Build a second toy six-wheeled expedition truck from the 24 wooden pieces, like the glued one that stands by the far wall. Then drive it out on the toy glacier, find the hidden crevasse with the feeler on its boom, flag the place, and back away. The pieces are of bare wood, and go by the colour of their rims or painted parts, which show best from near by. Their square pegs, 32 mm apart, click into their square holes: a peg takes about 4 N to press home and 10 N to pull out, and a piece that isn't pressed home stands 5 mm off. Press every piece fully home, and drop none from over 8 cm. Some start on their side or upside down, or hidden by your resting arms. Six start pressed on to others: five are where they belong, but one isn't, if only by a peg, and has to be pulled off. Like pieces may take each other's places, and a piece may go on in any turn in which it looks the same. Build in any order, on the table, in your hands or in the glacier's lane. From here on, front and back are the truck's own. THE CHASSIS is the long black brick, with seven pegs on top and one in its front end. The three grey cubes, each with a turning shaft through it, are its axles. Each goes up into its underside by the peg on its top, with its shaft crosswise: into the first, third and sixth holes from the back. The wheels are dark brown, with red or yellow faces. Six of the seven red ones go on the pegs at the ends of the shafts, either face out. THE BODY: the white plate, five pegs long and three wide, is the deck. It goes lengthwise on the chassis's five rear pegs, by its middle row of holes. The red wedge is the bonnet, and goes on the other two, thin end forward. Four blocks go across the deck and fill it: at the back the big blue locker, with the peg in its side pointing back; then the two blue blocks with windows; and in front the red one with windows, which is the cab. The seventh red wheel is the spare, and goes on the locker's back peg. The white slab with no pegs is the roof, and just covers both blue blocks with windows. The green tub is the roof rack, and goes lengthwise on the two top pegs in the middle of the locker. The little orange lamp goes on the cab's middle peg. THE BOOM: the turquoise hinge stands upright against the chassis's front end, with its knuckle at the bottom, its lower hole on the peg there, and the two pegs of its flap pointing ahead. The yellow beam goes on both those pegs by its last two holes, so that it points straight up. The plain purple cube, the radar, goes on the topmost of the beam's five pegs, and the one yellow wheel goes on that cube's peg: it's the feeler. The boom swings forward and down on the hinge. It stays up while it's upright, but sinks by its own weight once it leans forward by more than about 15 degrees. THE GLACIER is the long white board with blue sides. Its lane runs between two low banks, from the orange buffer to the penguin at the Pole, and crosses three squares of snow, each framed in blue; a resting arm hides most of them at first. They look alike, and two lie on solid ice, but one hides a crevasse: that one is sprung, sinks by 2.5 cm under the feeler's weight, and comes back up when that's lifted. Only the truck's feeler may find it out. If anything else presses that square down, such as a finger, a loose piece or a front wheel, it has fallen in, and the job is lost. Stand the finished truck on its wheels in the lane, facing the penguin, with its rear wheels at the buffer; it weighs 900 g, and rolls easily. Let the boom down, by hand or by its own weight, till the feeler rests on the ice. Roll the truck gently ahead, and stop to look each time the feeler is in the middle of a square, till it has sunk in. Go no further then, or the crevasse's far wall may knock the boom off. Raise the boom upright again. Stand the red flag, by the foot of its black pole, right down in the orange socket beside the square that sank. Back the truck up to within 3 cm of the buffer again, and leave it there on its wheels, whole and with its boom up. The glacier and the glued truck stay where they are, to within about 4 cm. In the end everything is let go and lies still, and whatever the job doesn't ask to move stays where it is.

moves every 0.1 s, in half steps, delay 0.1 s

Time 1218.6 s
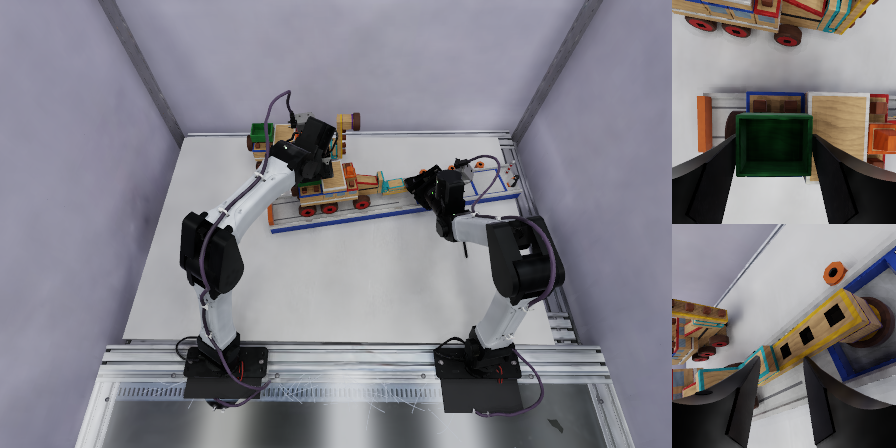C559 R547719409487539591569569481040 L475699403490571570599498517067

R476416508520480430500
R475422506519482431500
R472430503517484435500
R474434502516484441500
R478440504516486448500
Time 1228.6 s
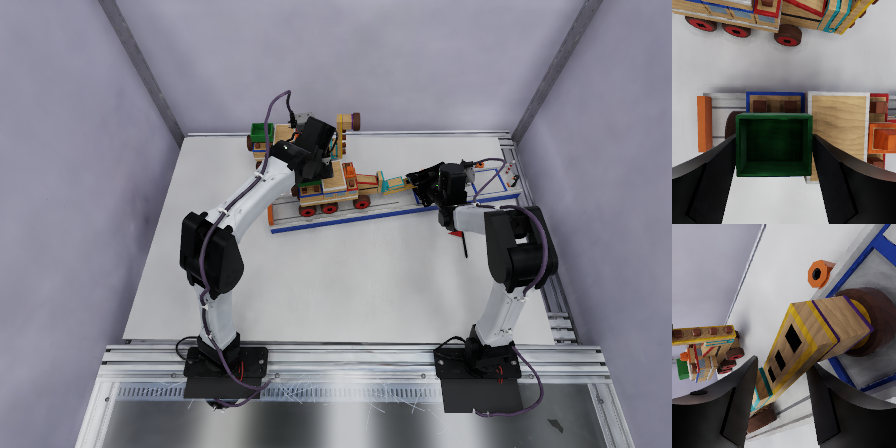C559 R550724415485547587547581465045 L475699403490571570599498517067

R495448504514500499500
R495464506510500500500
R496486505
R497498502
R498504501
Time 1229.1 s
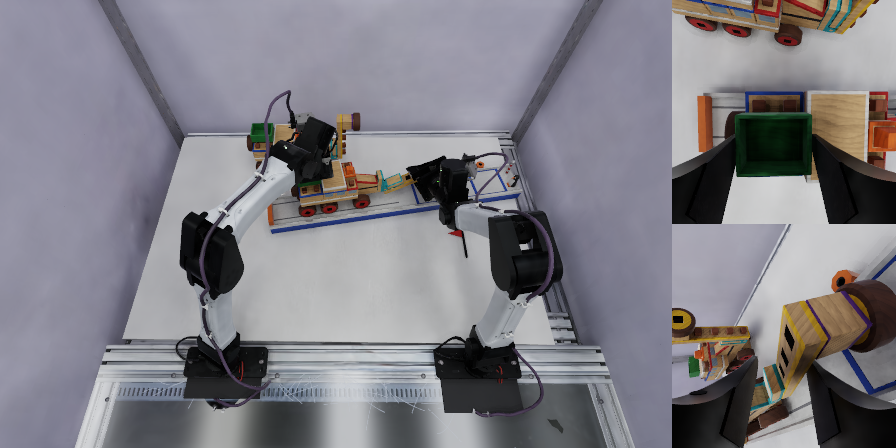C559 R549716416486542590548582470045 L475699403490571570599498517067

R500506500
R500506500
R500506500
R500506500
R499506498
R499508498
R499508498
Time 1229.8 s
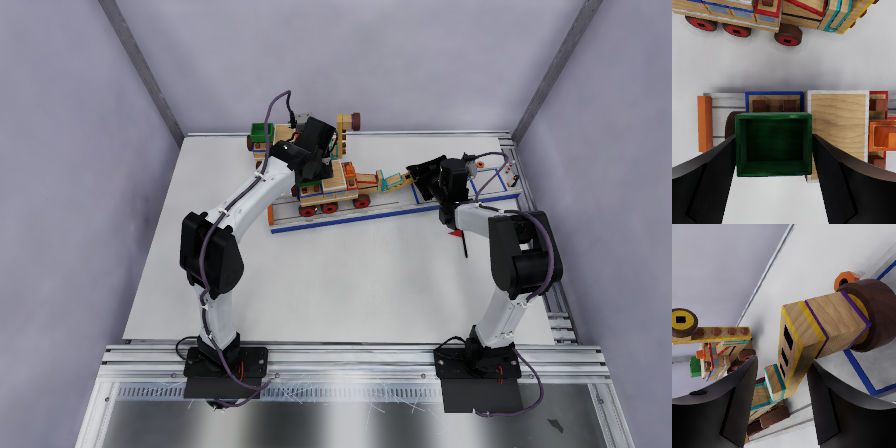C559 R549716416486541590548582470045 L475699403490571569599498517067

R500508497
R500510497
R500510497
R500510497
R500510497
R500510497
R500510497
R498502504500494493500
R493496510502488486500
R488484507505484474500
R484472505508480464500
R480462497511478457500
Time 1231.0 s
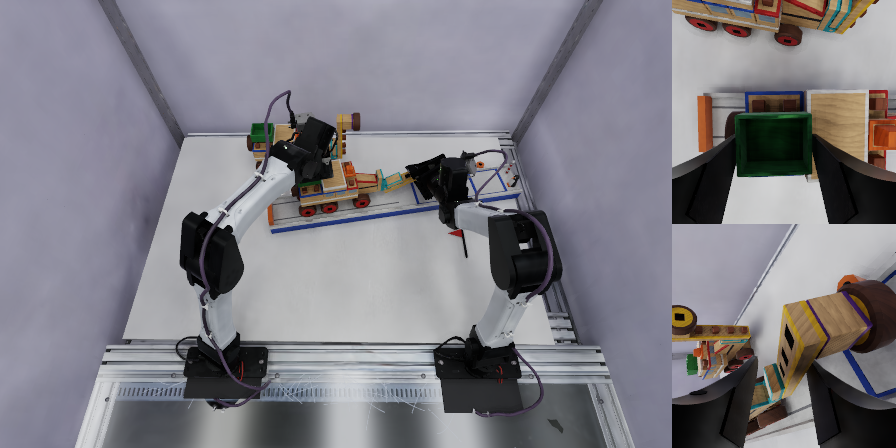C559 R548715417485540590553580473045 L475699403490571569599498517067

R477454492511478452500
R472446489515478449500
R470436487518478450500
R466432485518476450500
R464436485518476450500
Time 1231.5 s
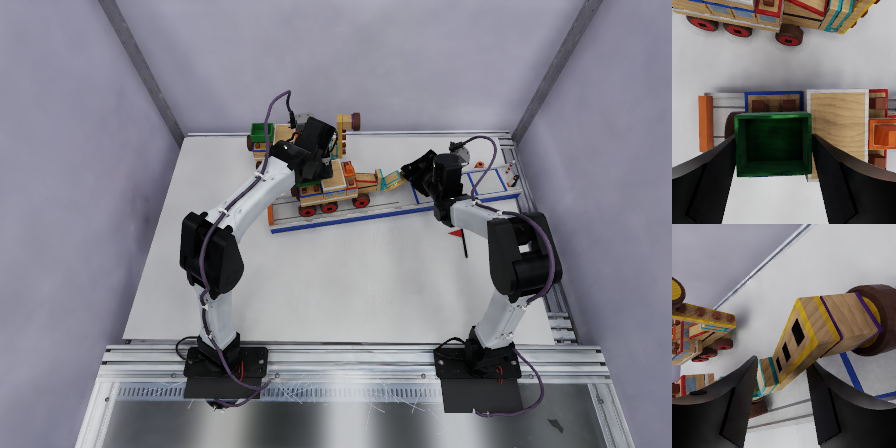C559 R545713416486539591574565484045 L475699403489571569599498517067

R463442483516476451500
R460446483516478451500
R460450483514478452500
R460454483514480452500 L504500502
R463460483511480454500 L504500502
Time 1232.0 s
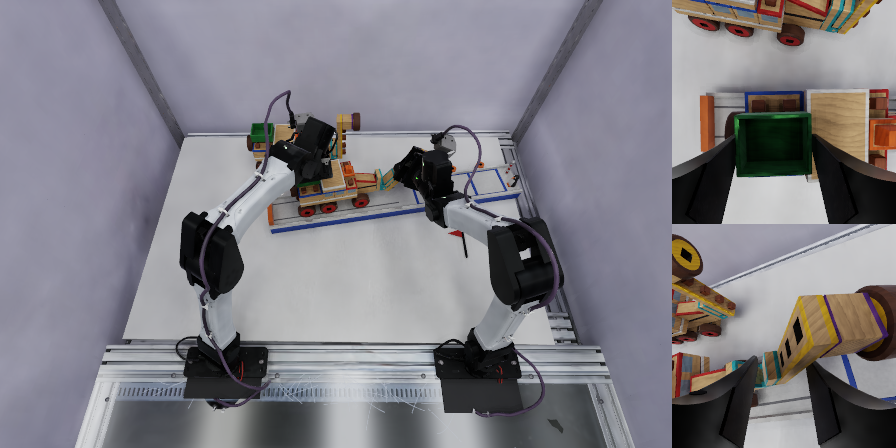C559 R540706414485535592590543498045 L475699403489571569599499517067

R464464485511482457500 L504500502
R473470487507486470500 L504500502
R476474488505486474500 L504500502
R477476489505488476500 L504500502
R476476488507486475500
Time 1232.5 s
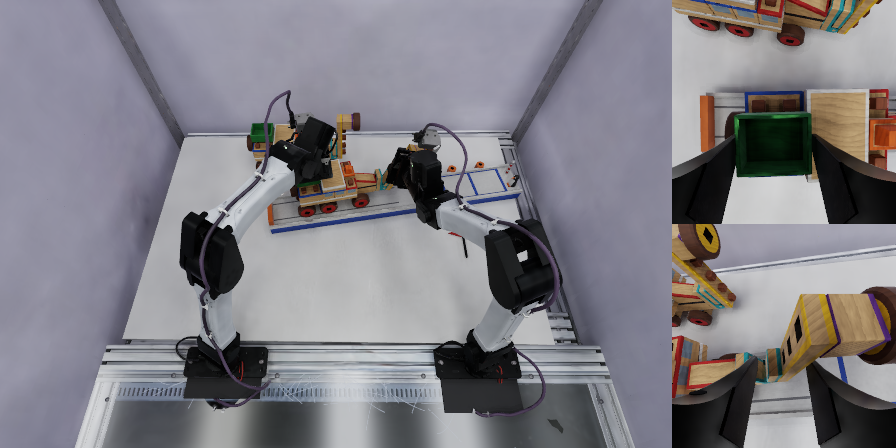C559 R535704413485533593597524507045 L475699403489571569599499517067

R473476487507486475500
R473478487505486474500
R474478489505488479500
R480480490504490485500
R487482492502494489500
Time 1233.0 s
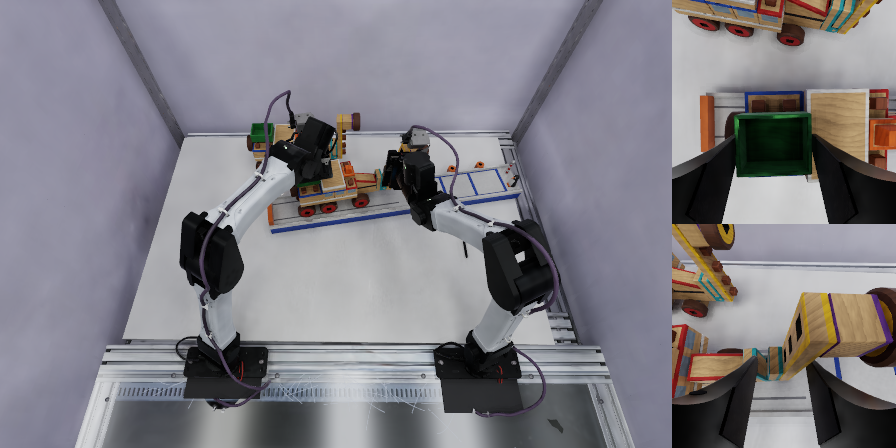C559 R532703412485532594599512512045 L475699403489571569599499517067

R491484494501494494500
R494484495499496496500
R494484495
R494484495
R494484495
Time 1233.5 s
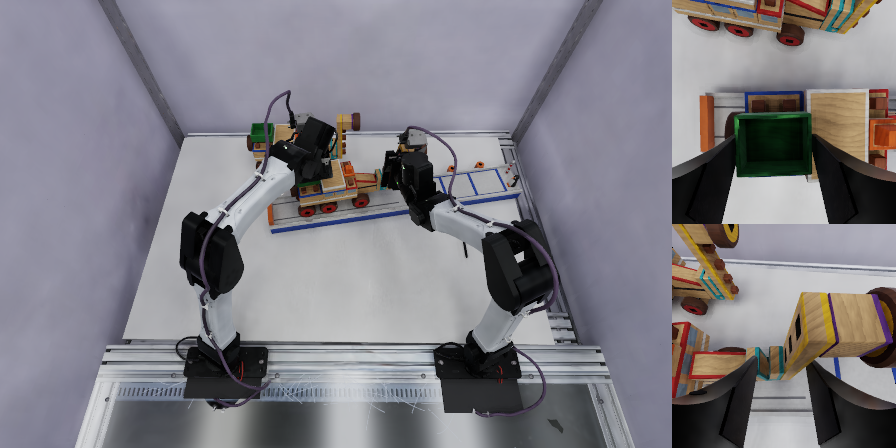C559 R531702411484532594599509513045 L475699403489571569599498517067

R496486495
R499488496
R502490499
R502494499 L497500500
L496500498
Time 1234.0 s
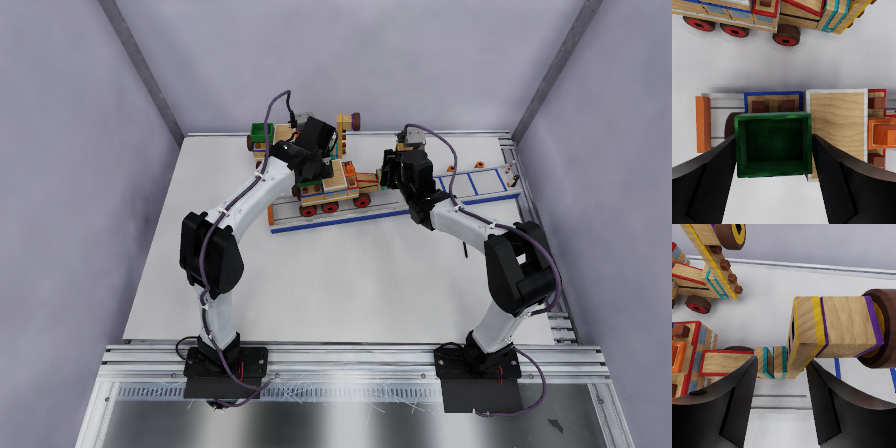C559 R530700411483532593599508515045 L476699403491571570599497516067

R503504500 L496500498
R503504500 L494500499
R503504500 L494500499
R503504500 L496500501
R503504500
R501504502
R503504500
R501504502
R501504502
R501504502
R503504500
R503504500
R503504500
R494502499
R488502497
R488502497
R488502497
R490502497
R492504499
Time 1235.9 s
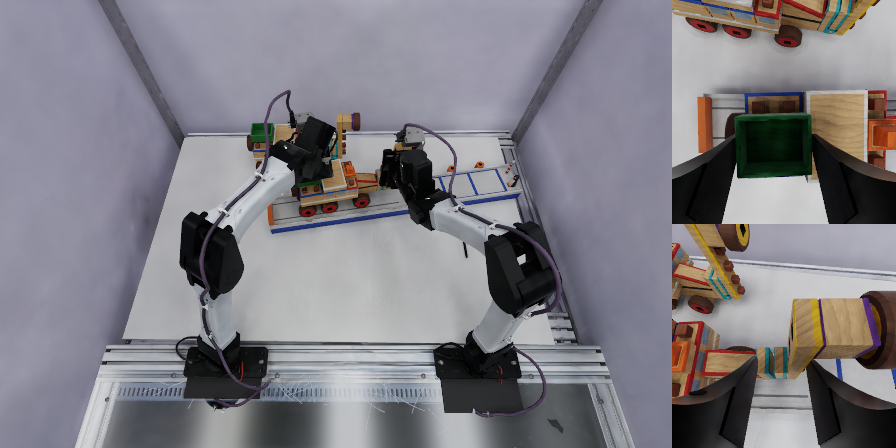C559 R530700410483532593598508516045 L475698403490571570599498517067

R503504498
R516506495
R525504474
R533502451496500498500
R543504421491500494500
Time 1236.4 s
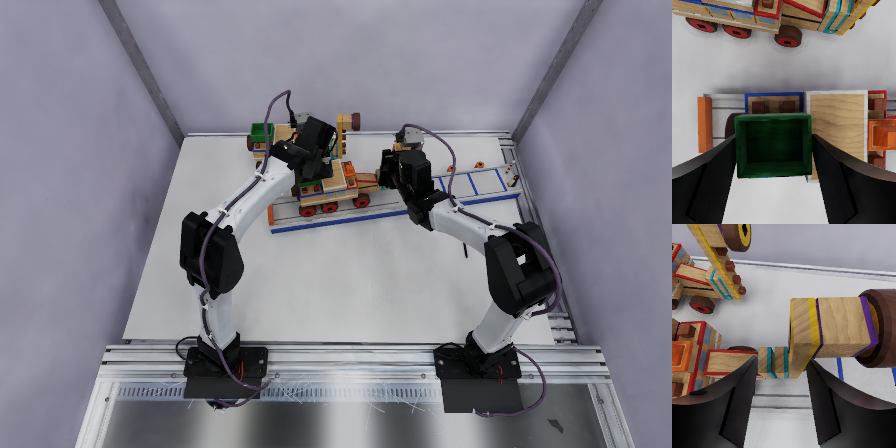C559 R529700409482532593598508516045 L475698403490571570599498517067

R551506405487500492500
R567530403470502483500
R580560406454502475500
R599588419432504466480
R616606429417506462480
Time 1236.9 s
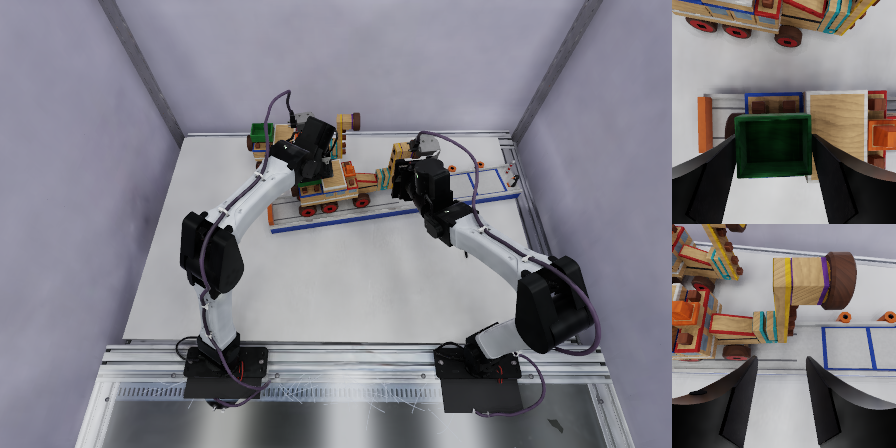C559 R537695395484539591599505516043 L475698403490571570599498517067

R626596442412508465486
R620586446413508470500
R612596439408506473500
R608602430405504479500
R605600427403504487500
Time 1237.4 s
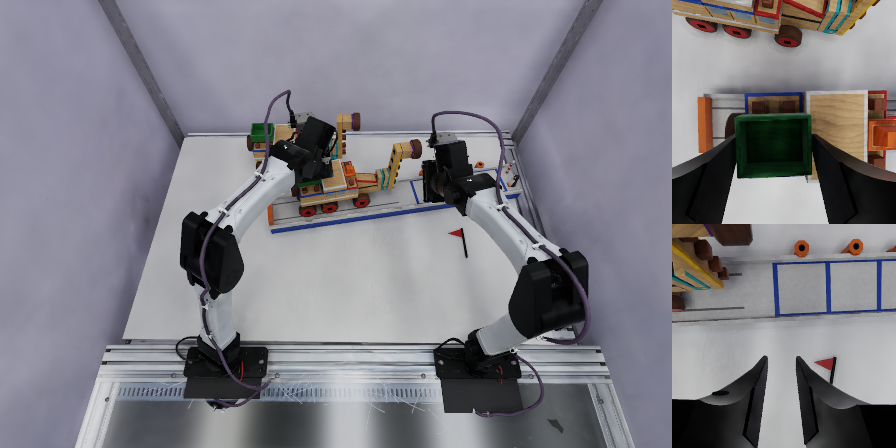C559 R557705390499574567599494508025 L475698403490571570599498517067

R603592424406506495500
R598592427411508501500
R591594428415508506500
R580604433426508510500
R572612439436508510500
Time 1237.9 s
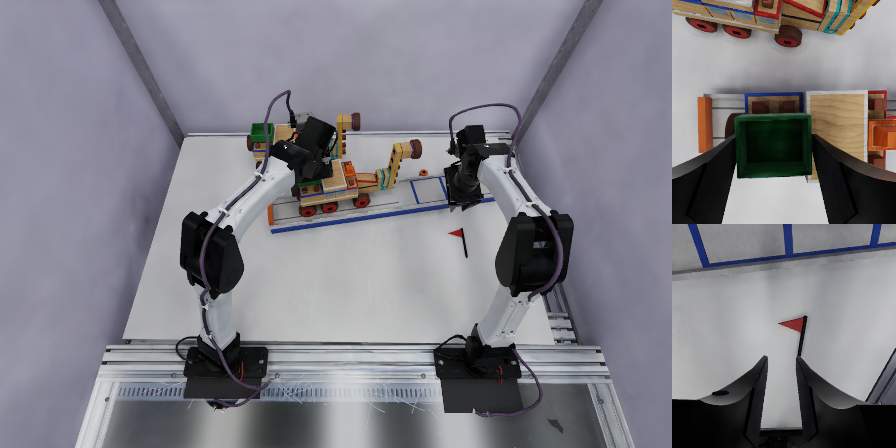C559 R576719385505596527600494503025 L475698403490571570599498517067

R550604436450506510500
R531590437463504507500
R515558449475502506500
R508542454479502505500
R505532464484500505500
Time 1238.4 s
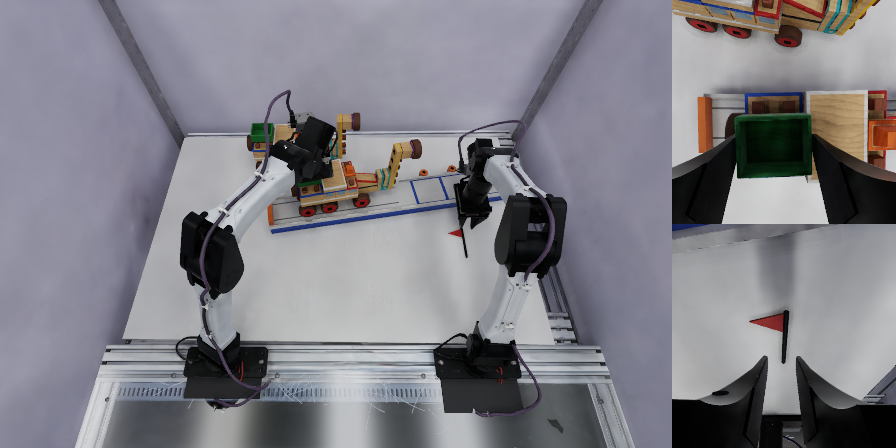C559 R584732380502600508600498500025 L475698403490571570599498517067

R505530464484502505500
R505530464484502505500
R507530462484502505500
R507526465485500504500
R504518475487500502500
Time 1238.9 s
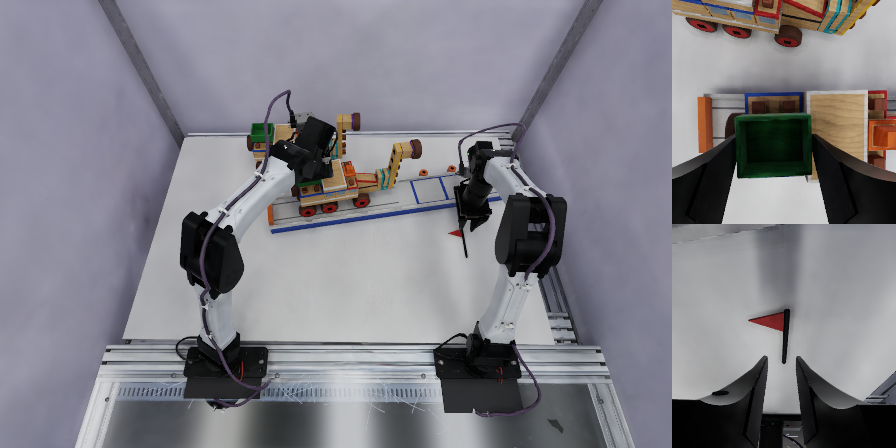C559 R584734378501600505600499500025 L475698403490571570599498517067

R501508484493500500500
R498502491
R499498496
R499496496
R499496498
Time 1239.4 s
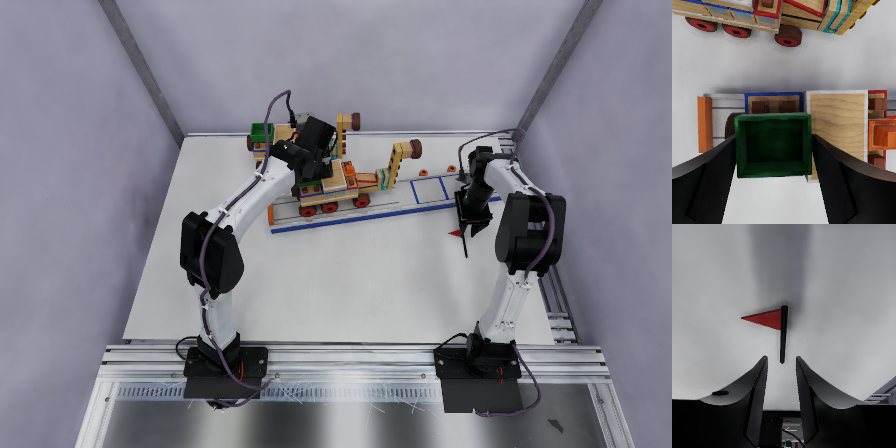C559 R584736376501600501600499500025 L475698403490571570599498517067

R499496498
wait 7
R501496502
R501496502
R501496502
R500496503
R502510496
R503522490
R503524490
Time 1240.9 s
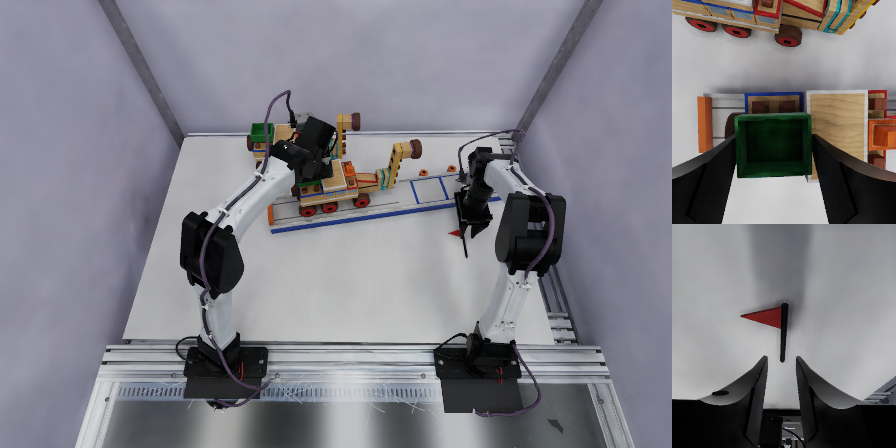C559 R584737374500600499600500500025 L475698403490571570599498517067

R502522499
R503516510507500500500
R504516512509500498500
R503516510507500500500
R504514509507500500500
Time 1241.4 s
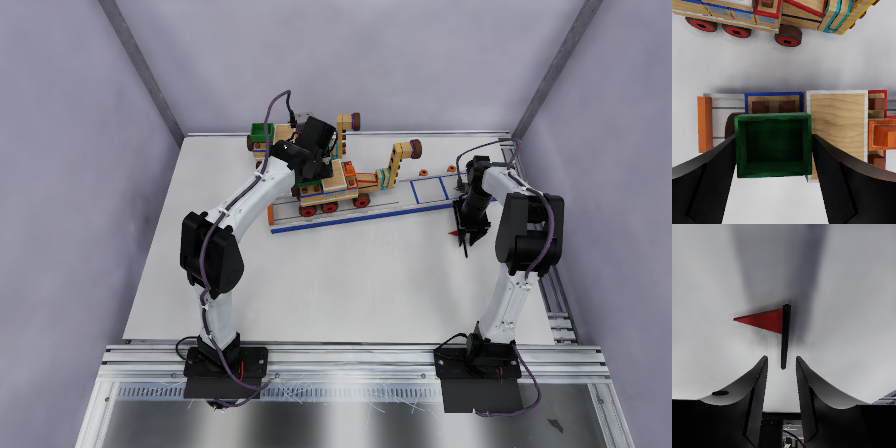C559 R584742371500600497600500500025 L475698403490571570599498517067

R504514509507500500500
R504514509507500500500
R504512509507500500500
R504506512507500500500
R504502512
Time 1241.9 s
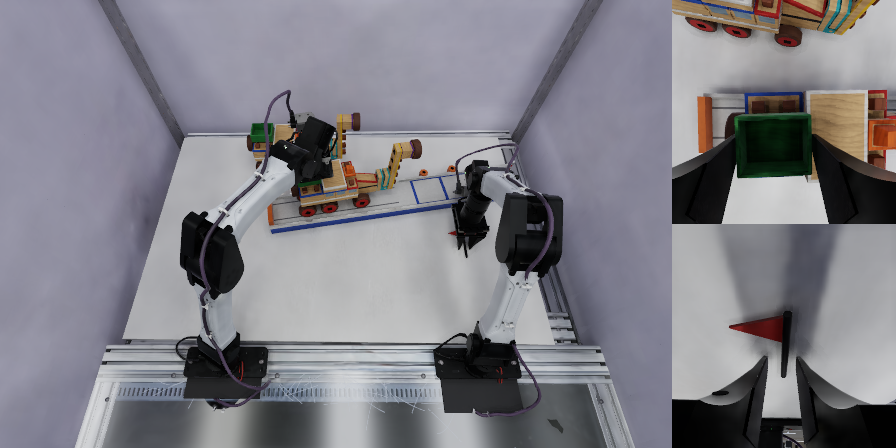C559 R584744370500600498600500500025 L475698403490571570599498517067

R504502512504500499490
R504502512504500499490
R504502512504500499492
R504502512
R503502510
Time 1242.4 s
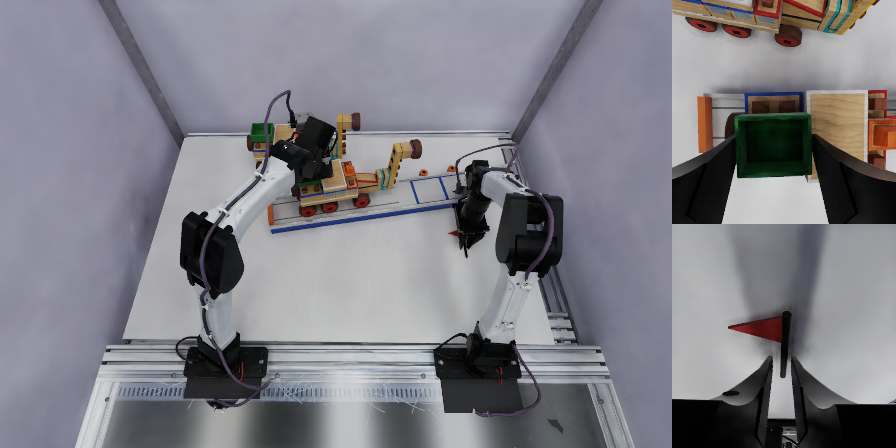C559 R584744370501600498600499500016 L475698403490571570599498517067

R503502510
R503502510504500499484
R503502510504500499484
R500502510503500500491
R498502507503498500495
R498502507503498500495
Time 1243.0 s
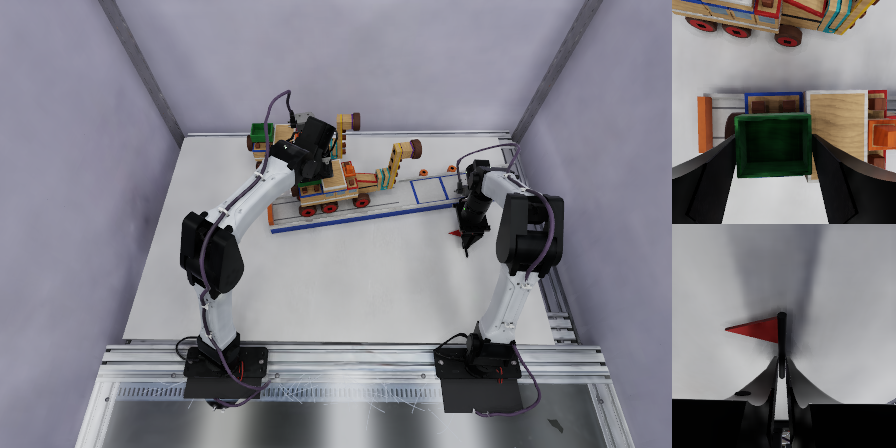C559 R585744371501600499600499499005 L475698403490571570599498517067

R498502507503498500495
R498502507
R498502507
R498502507
R498502507
R498502507
R498502507
R498502507
R499502506
R499480508
R497456510506500501495
R491426544533498501495
R484396576557498500495
R476382605583496501495
R468386618596494501495
R457414614595490504495
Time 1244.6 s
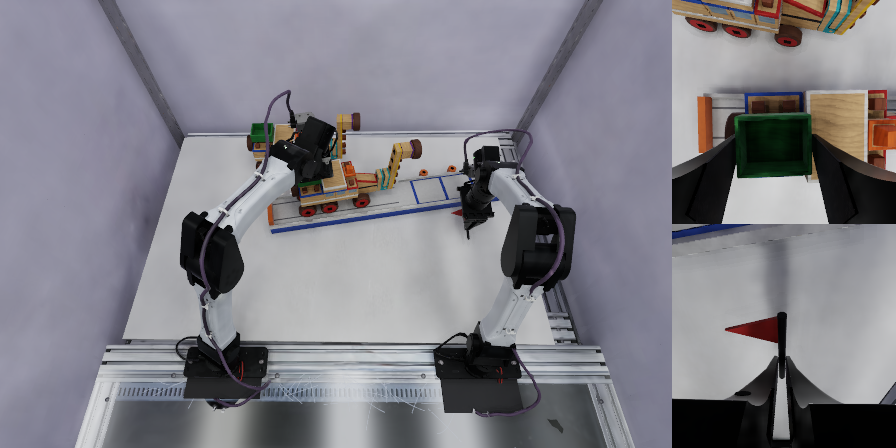C559 R585731383502596528600498500005 L475698403490571570599498517067

R451434616594490505495
R450434617595490507495
R448420621600490508495
R445398618606490509495
R442380613613488511495
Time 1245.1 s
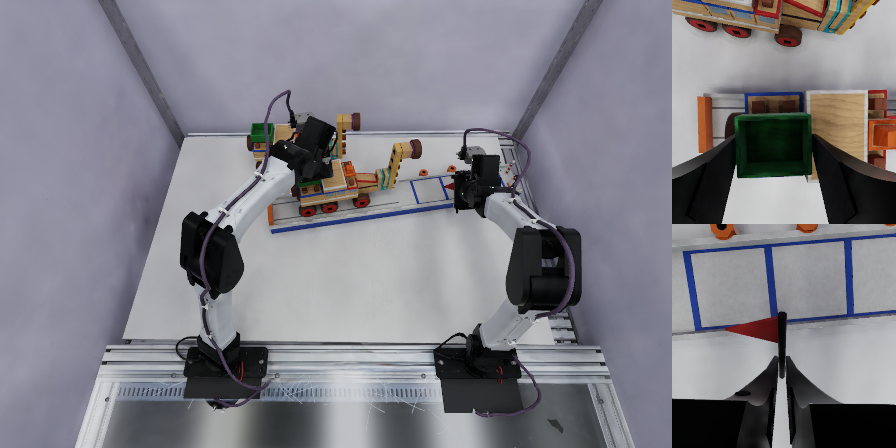C559 R578723400498569572600497505005 L475698403490571570599498517067

R439372595616488512495
R434366579618486512495
R436400558607486513495
R437442542591484512495
R451508531554488510495
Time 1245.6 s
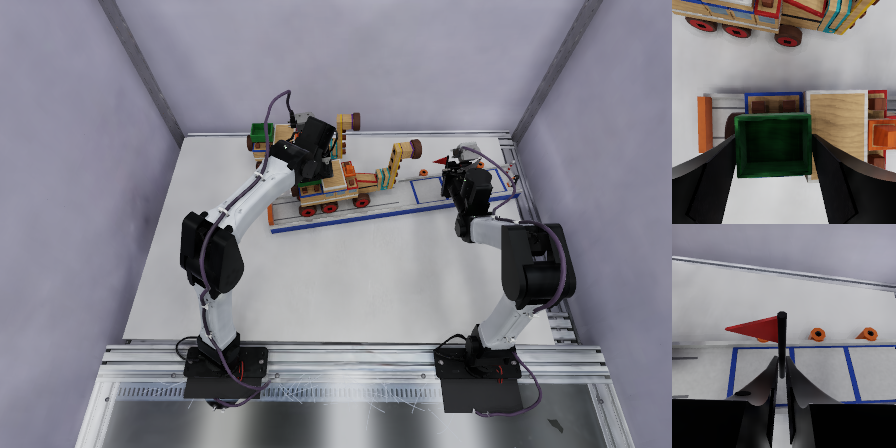C559 R569711414490517598599496511005 L475698403490571570599498517067

R460548527526490508495
R471530519515494506495
R480506513510496507495
R482482509512496506495
R484474509511496504495
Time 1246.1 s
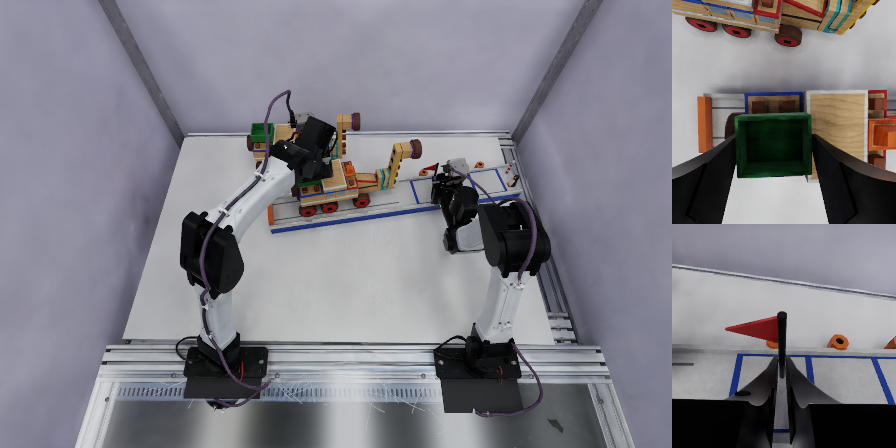C559 R565720417486505599599496514005 L475698403490571570599498517067

R483482507506496505495
R485490506504496505495
R485490506
R490492507
R495494506
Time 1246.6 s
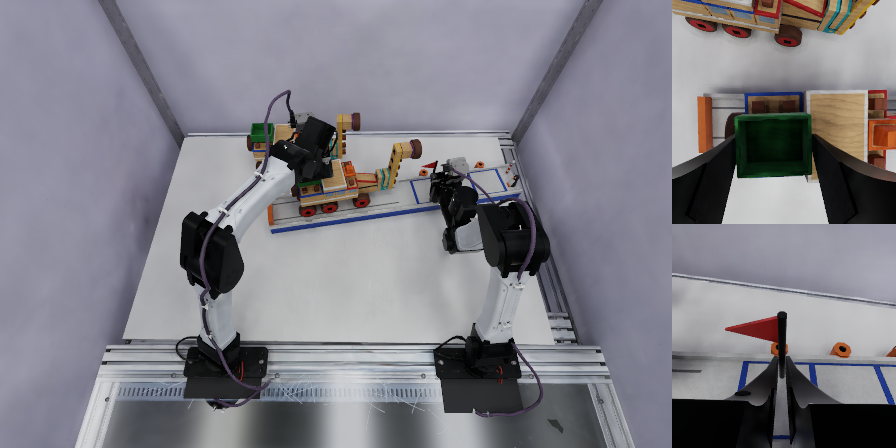C559 R563718418485501599599498515005 L475698403490571570599498517067

hold
R500506500
R502508499
R502506499
hold
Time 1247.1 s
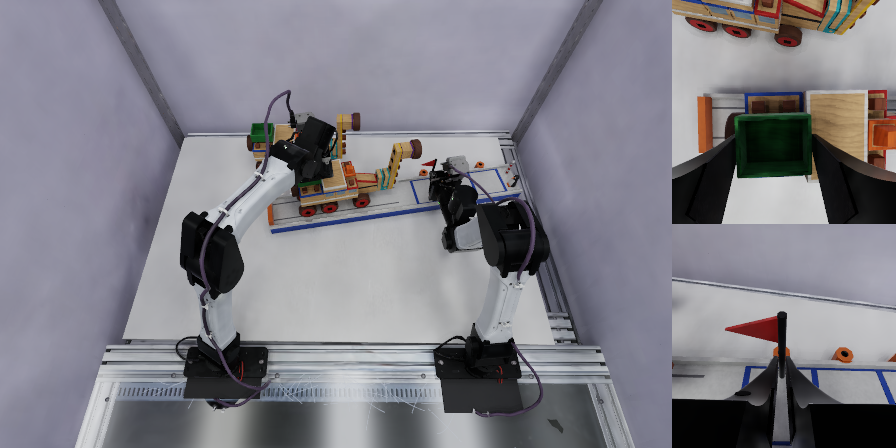C559 R563717418485500599599498515005 L475698403490571570599498517067

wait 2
R499502516
R495504531498500501495
R494504542
R494508542495500504495
R494514532492500503495
R495516524491500502495
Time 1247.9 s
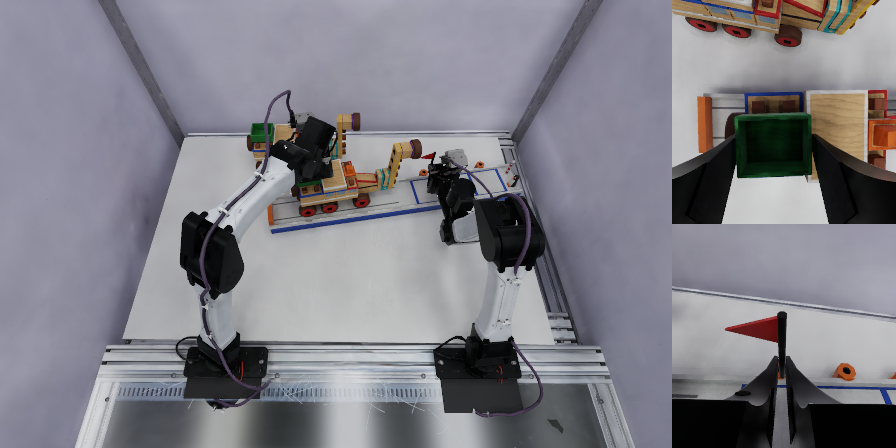C559 R562716425485498599599499515005 L475698403490571570599498517067

R494520519491500502495
R494524515491500502495
R496524515493500500495
R496524515493500500495
R496522515494502499495
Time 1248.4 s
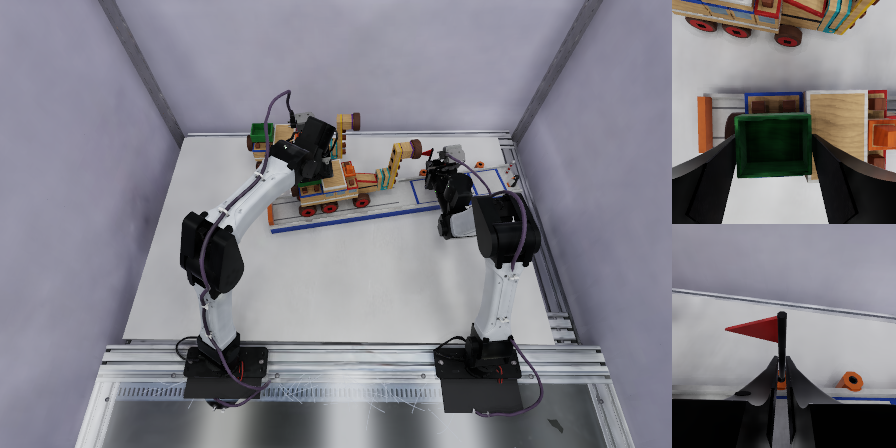C559 R561717428484499599599500516005 L475698403490571570599498517067

R498516511
R499514506
R501510502
R501508502
R501508502
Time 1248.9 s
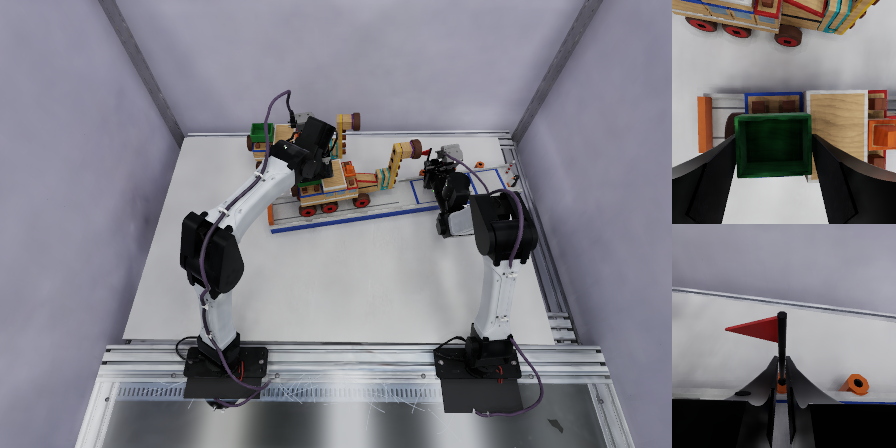C559 R561719430484500599599500516005 L475698403490571570599498517067

R501508502
R501508502
R503506500
R503506500
R503504500
hold
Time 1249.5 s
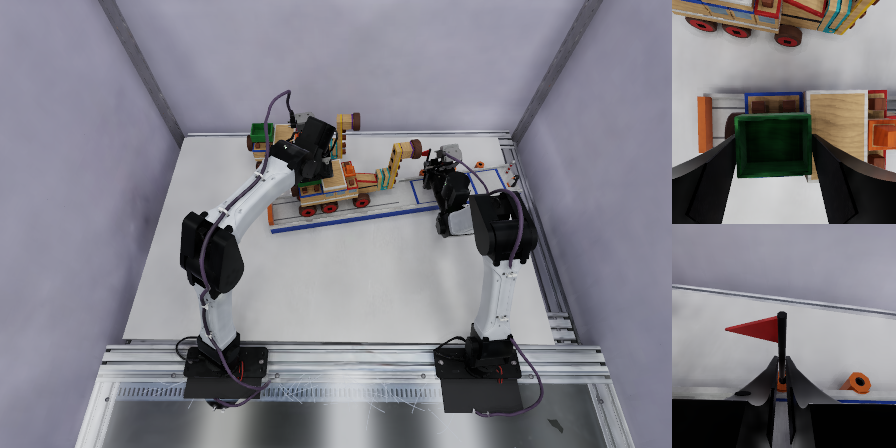C559 R561720430484502599599500516005 L475698403490571570599498517067

hold
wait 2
R500504500
R500510500498498501495
R500514500
R500514500497498500495
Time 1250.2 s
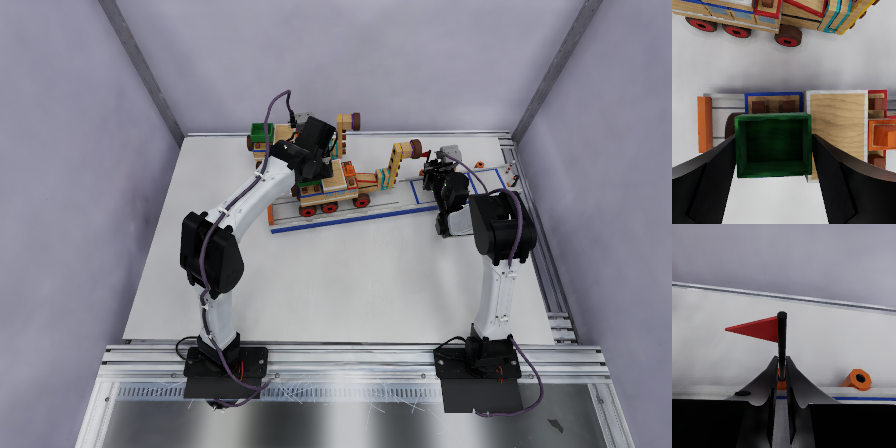C559 R561721430485503599599500515005 L475698403490571570599498517067

R500508500
hold
R500508500
R500514500
R500518500
R500522497
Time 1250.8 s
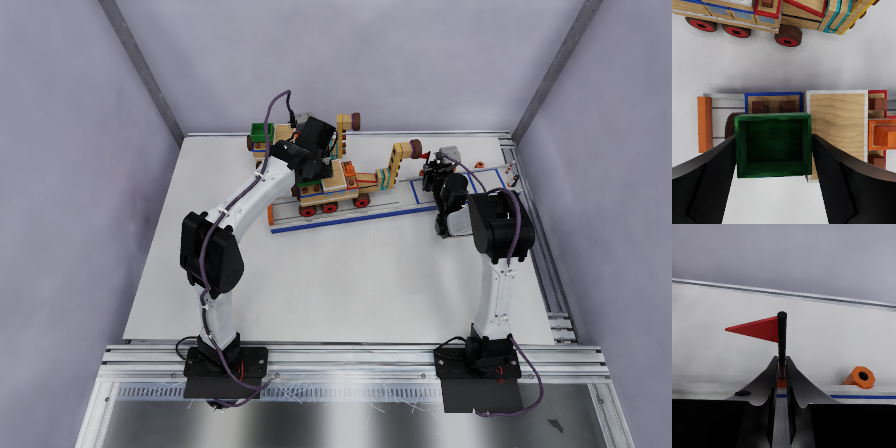C559 R561723430485504599599500515005 L475698403490571570599498517067

R500520497
R502518496
R501512494
R501506494
R501506494
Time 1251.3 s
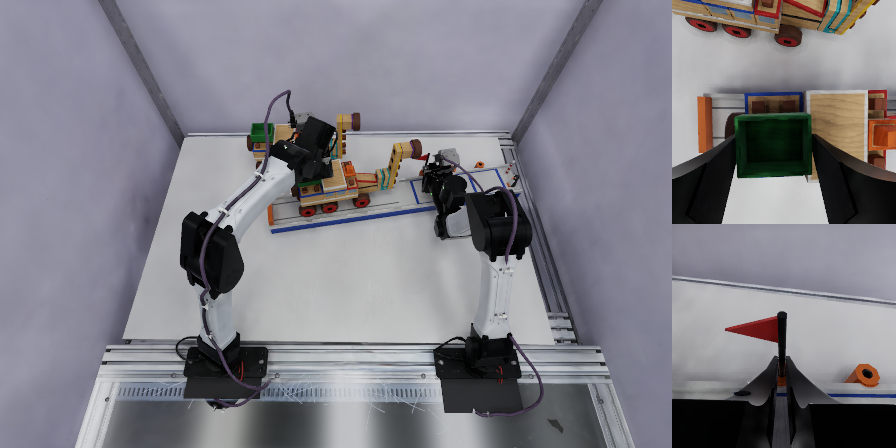C559 R561725430485504599599500515005 L475698403490571570599498517067

R501506494
R501506494
R502506496
R502506496
R502506496
R499504496
R499504496
R499504496
R499504496
R496504495
R498510497
R499516498
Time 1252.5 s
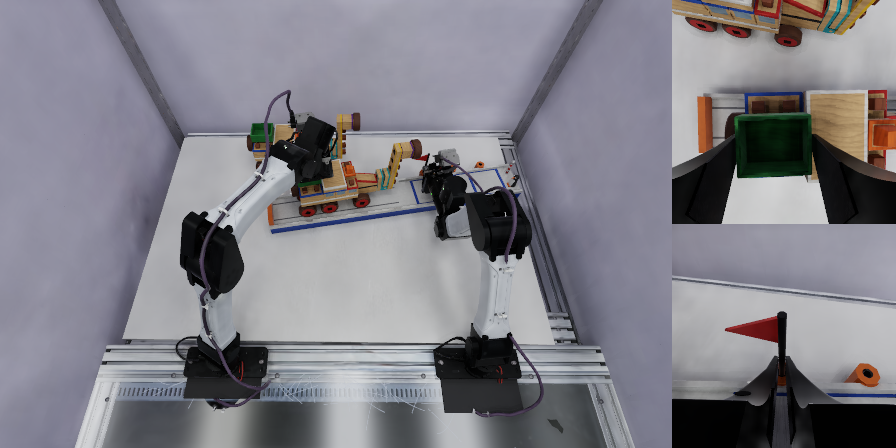C559 R561725430485503599599500515005 L475698403490571570599498517067

R500516500
R501520502498500501495
R501522502
R501518502
R501512502
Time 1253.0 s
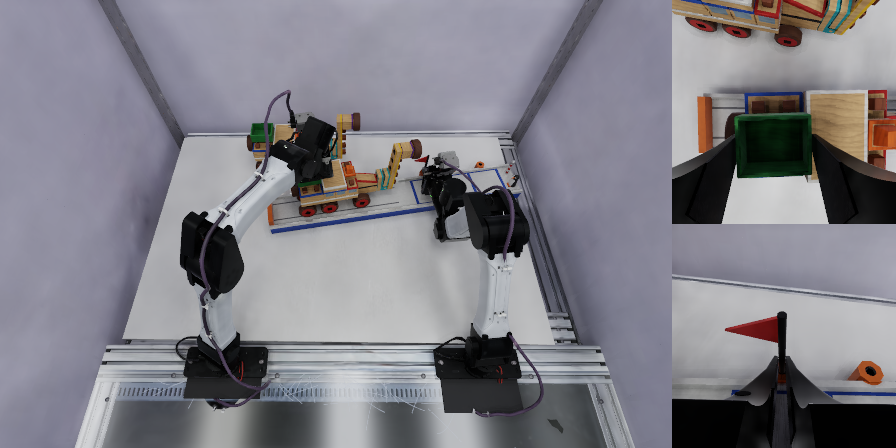C559 R561727430484502599599500516005 L475698403490571570599498517067

R502514503
R501514502
R501512502
R501512502
R501512502
R501512502
R503502498497500500495
R504490495500500500495
R502490493
R504492495
R502492493
R504492495
R504492495500500500519
R504492495500500500519
R504492495500500500517
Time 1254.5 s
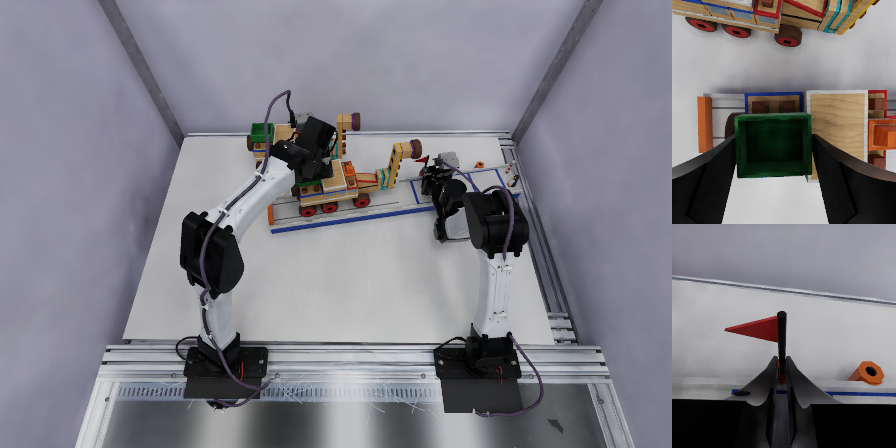C559 R561728430484502599599500516014 L475698403490571570599498517067

R504480502
R504476505
R504476505
R504476505
R505474486 L485500496
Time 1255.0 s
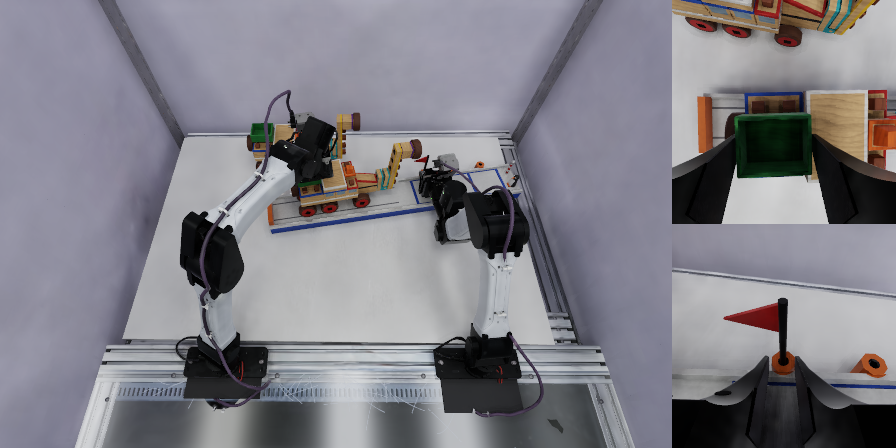C559 R561729429483504599599500517023 L475698403490571570599498517067

R506474468 L471500494
R510468443 L456502491
R512454432 L440494490
R509452451508502501500 L444492489
R508448450511494502500 L440492490
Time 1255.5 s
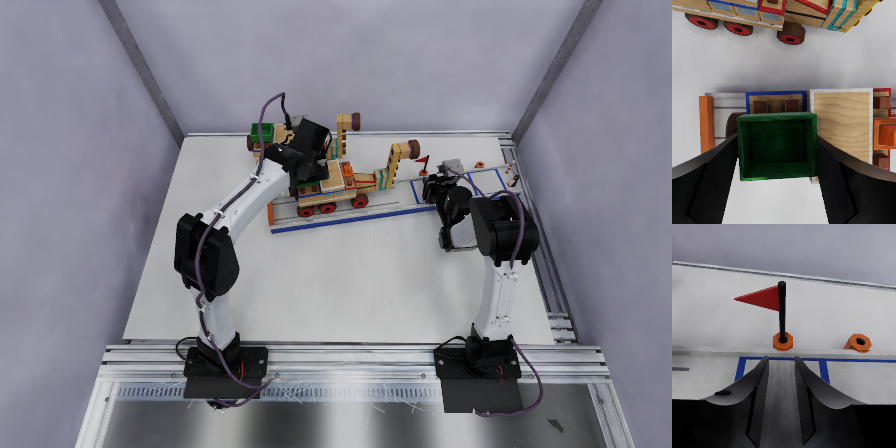C559 R562726420484506599599501516023 L472700402491572569599496516067

R507456442510486503500 L446492490
R507474435506484501500 L454492489
R504472435506480501500 L454492489
R495468446508478501500 L458492491
R492474449507478500500 L464492492
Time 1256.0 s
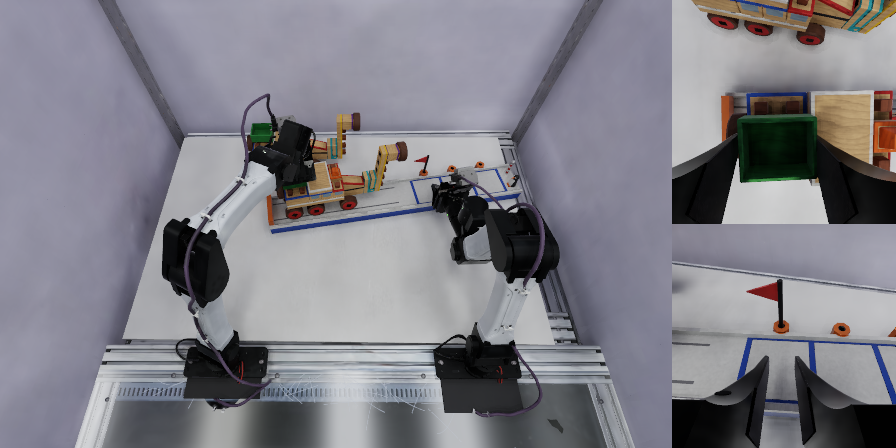C559 R566719408479504598598501521023 L464700401491572569599497517067

R492478456506480501500 L467492492
R489482466506482501500 L472492493
R489486471504484499500 L476492495
R489492476503486500500 L481492494
R491494477503488500500 L481492494
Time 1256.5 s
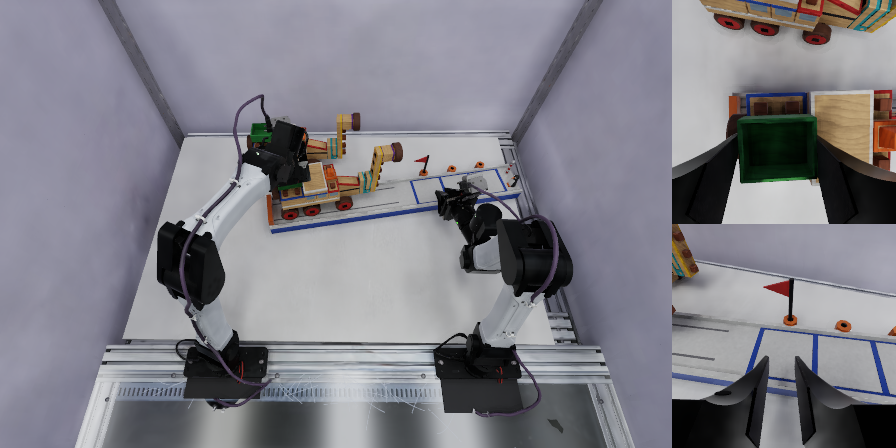C559 R566716401471502596596501529023 L462700401491572569599497516067

R495496479503490500500 L481492494
R495498479502490499500 L481492494
R496496481503490500500 L482492496
R494496485503492500500 L488492497
R494498492502494499500 L496492498
